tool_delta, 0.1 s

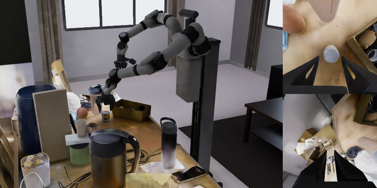R -141 633 2169, 0 100 -1, -36 -1 -93, 21. L -223 769 1813, -10 97 23, 92 0 39, 66. Camera 845, 0 34 94, 100 0 0

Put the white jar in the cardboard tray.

R500500500500500500499 L499502523500500500501
